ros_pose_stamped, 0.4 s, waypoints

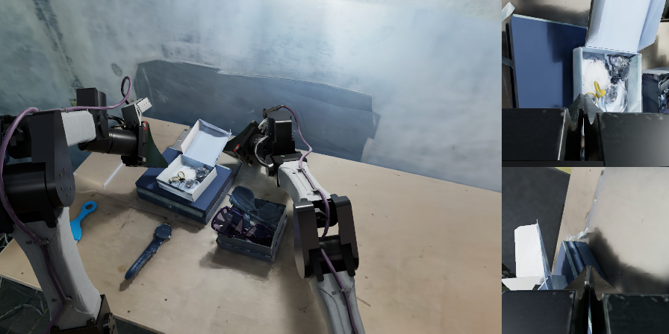R 547 227 68, 35 90 -25, 28 -36 -89, 0. L 412 331 101, 66 -46 -59, -13 -85 52, 0. Camera -85 -79 717, 65 24 -72, 34 -94 0
right_pose: {position: {x: 0.5466, y: 0.2265, z: 0.0676}, orientation: {x: -0.790, y: -0.010, z: -0.232, w: 0.567}}
right_gripper: {position: 0.0000}
left_pose: {position: {x: 0.4121, y: 0.3306, z: 0.1005}, orientation: {x: 0.891, y: 0.039, z: 0.359, w: 0.275}}
left_gripper: {position: 0.0000}

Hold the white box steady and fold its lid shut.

right_pose: {position: {x: 0.5334, y: 0.2254, z: 0.1311}, orientation: {x: -0.780, y: -0.083, z: -0.264, w: 0.561}}
right_gripper: {position: 0.0003}
left_pose: {position: {x: 0.4093, y: 0.3274, z: 0.0899}, orientation: {x: 0.899, y: 0.045, z: 0.345, w: 0.266}}
